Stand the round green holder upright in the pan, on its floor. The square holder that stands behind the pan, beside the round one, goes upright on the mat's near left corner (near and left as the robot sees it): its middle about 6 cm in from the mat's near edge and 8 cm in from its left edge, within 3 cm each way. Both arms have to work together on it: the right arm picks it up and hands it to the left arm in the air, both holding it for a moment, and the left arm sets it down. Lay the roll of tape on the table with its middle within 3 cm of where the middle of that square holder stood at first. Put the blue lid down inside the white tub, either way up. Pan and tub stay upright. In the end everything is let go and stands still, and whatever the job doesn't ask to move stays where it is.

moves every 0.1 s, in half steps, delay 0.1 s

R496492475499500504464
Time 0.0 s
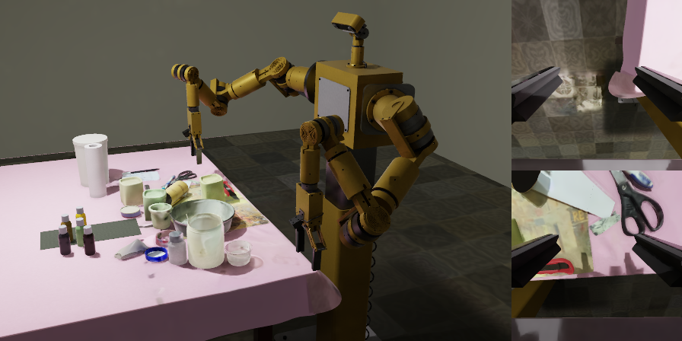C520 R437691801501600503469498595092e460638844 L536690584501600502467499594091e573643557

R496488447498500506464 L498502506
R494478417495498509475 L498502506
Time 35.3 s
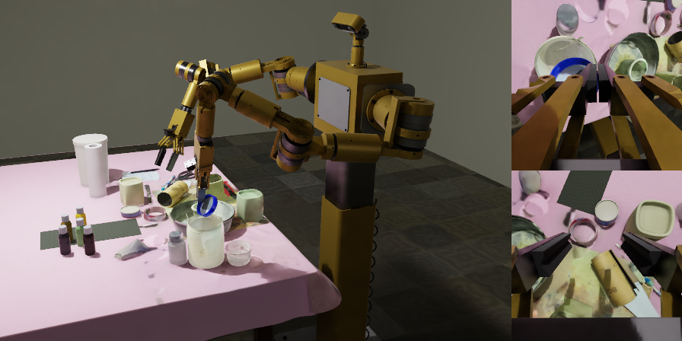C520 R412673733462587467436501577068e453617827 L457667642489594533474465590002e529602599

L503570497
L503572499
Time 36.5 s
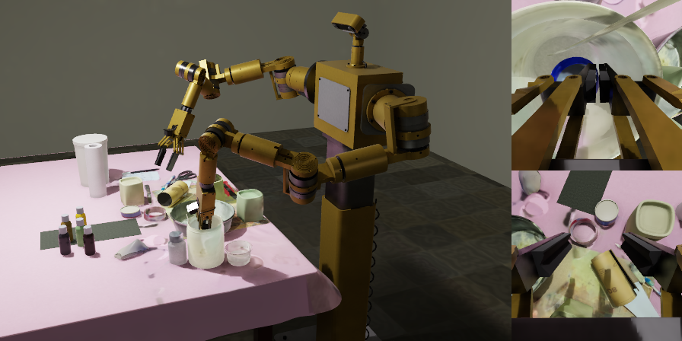C520 R412673733462587467436501577068e453617827 L457699642488594533474465590007e533622596

hold
hold
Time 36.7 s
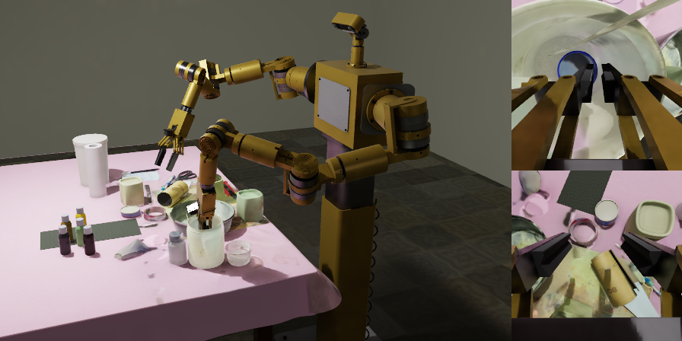C520 R412673733462587467436501577068e453617827 L458699642488594533474465590011e533622595

hold
hold
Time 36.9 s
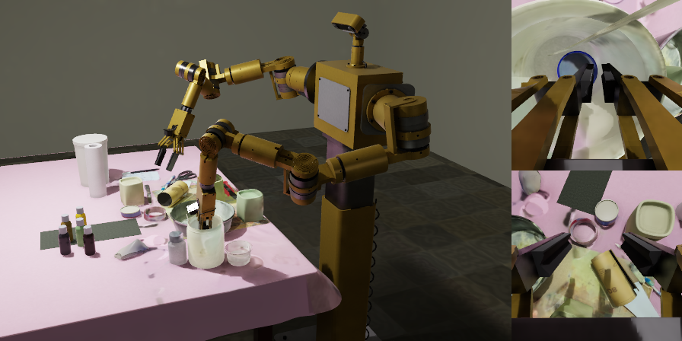C520 R412673733462587467436501577068e453617827 L458699642488594533474465590011e533622595

L500478500
L500456500
L496428499
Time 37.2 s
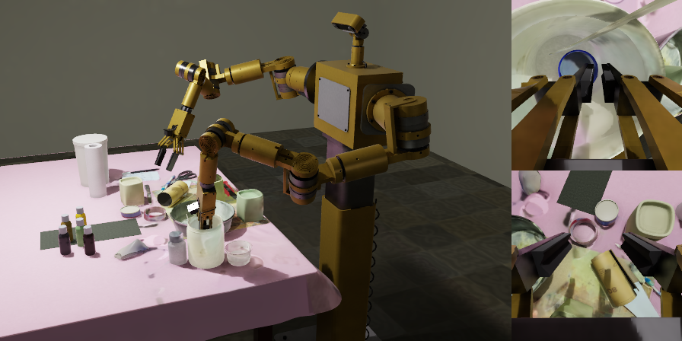C520 R412673733462587467436501577068e453617827 L458696642488594533474465590011e533620595

L496408501
L493398502
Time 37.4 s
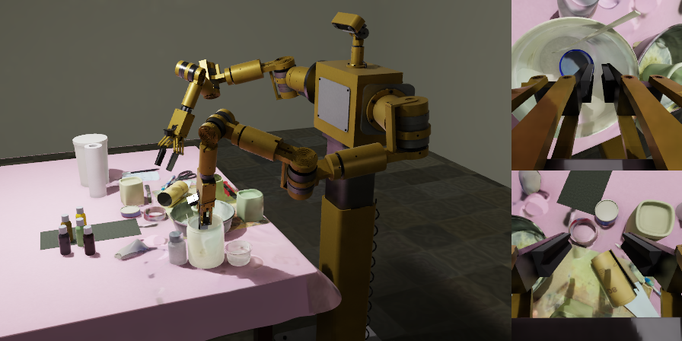C520 R412673733462587467436501577068e453617827 L458689641488594533473465590011e532617595

L493398502
L508404495499500502540
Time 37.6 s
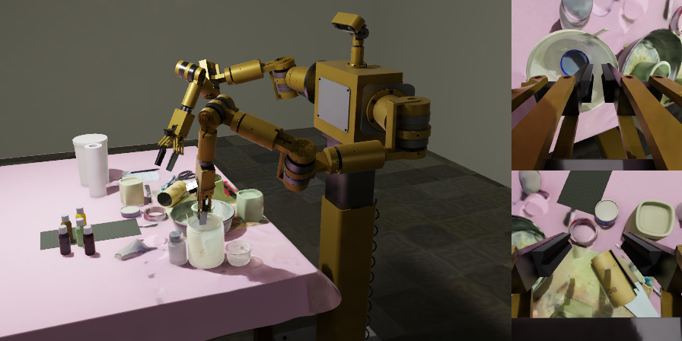C520 R412673733462587467436501577068e453617827 L458676641488594533473465590011e531609596

L523410489499500502540
L540428478499500502540
